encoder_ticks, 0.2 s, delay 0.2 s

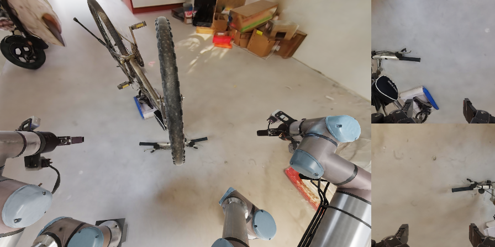R joints 45 -126 109 -93 -69 -42, 378 -458 617, 48 2 -88, -2 100 1, 87. L joints 72 -125 110 -105 -83 -15, 385 452 630, 51 -3 -86, 2 100 -2, 75. Camera 74 -3 1175, 56 -8 -82, -8 -100 4
2561,617,3292,985,1258,1572,87,2870,621,3305,856,1107,1882,75

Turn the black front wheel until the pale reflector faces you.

2561,617,3292,985,1258,1572,87,2867,736,3238,662,999,1820,7
